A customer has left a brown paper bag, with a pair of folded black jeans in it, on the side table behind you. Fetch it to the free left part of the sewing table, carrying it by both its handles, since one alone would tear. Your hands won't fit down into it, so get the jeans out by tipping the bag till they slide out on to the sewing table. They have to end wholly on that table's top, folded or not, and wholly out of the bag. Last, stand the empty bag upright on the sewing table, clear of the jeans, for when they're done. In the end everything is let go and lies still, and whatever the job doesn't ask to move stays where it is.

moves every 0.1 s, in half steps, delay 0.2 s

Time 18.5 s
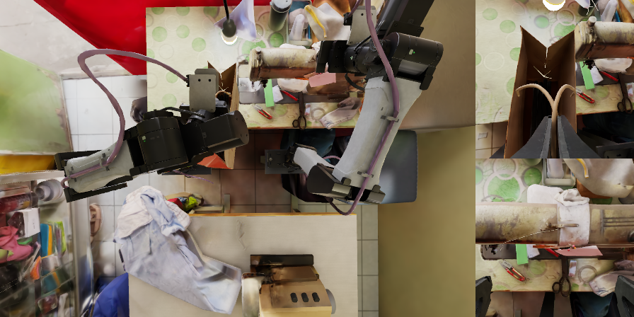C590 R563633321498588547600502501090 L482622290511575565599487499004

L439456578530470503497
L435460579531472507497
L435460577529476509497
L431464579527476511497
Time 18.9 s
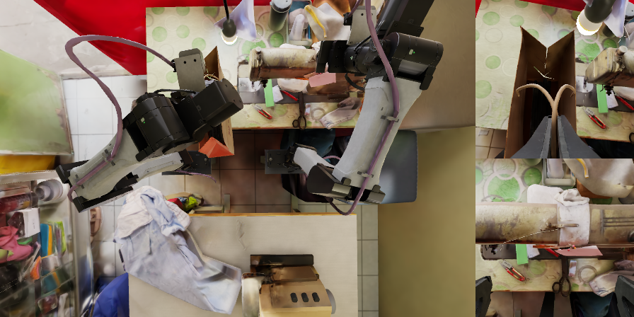C590 R563633321498588547600502501090 L475623301498573568598488516004

L447456553527486509497
L457460554527490505497
L464462564528488501497
L456464581532482497497
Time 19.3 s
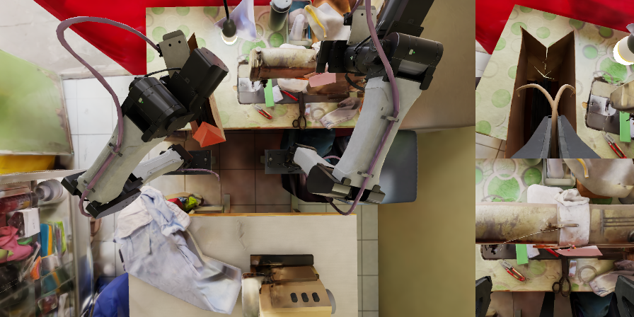C590 R563633321498588547600502501090 L465627310484573567596496527004

L468452565534486497497
L475454569534488499497
L475460575532488499497
L466470586532484497497
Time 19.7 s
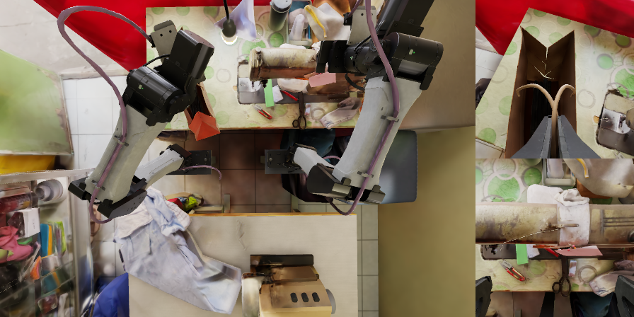C590 R563633321498588547600502501090 L459631318478572566594497534004

L473460571532488499497
L477456571534490501497
L475454575536490501497
L472460585536486499497
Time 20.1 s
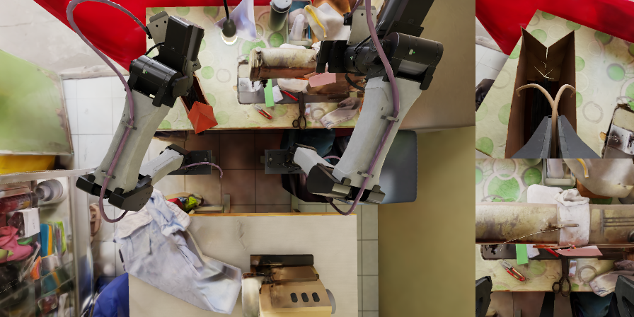C590 R563633321498588547600502501090 L454638327473572564591498541004

L468466587536484501497
L474464581536488502497
L480464564534490501497
L487470550528494503497
